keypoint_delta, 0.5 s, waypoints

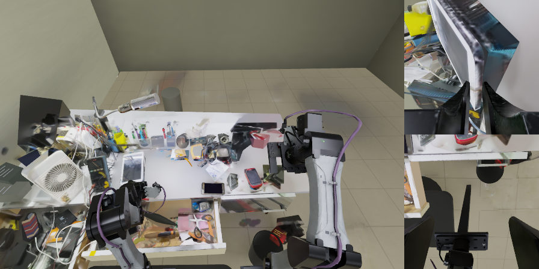R 281 582 372, -2 89 46, 100 1 1, 87. L -362 847 471, -18 41 89, 9 91 -40, 14. Camera 886, -1 73 69, 100 1 0

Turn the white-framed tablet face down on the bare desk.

L541501475469490496470516485
